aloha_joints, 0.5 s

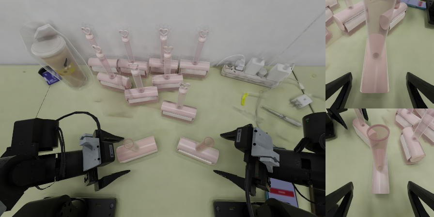R joints -19 55 27 -63 -50 -90, 145 -144 105, 24 73 -63, 94 -33 -2, 89. L joints 11 54 15 -42 54 76, 144 119 59, 25 -78 -57, -95 -32 3, 89. Camera 103 1 451, 43 1 -90, 2 -100 -1
[0.193, 0.938, 0.259, -0.730, 0.948, 1.331, 0.90, -0.338, 0.955, 0.465, -1.100, -0.880, -1.565, 0.90]

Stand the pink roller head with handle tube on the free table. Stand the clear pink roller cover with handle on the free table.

[0.197, 0.852, 0.556, -1.192, 0.771, 1.350, 0.91, -0.280, 0.899, 0.683, -1.307, -0.721, -1.476, 0.91]
